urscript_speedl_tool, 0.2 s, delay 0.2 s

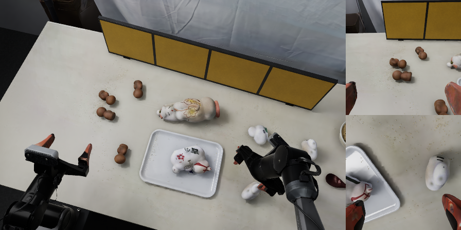R 226 849 219, -18 98 13, 69 21 -69, 93. L -286 774 281, 22 35 91, 97 5 -25, 100. Camera 985, 0 90 43, 100 0 0

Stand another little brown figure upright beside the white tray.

speedl(in_tool([0.026, -0.084, -0.006, -0.18, 0.08, -1.08]), a=5) # right
rq_move(35) # right
speedl(in_tool([0.005, -0.010, 0.000, 0.07, -0.15, -0.05]), a=5) # left
rq_move(0) # left
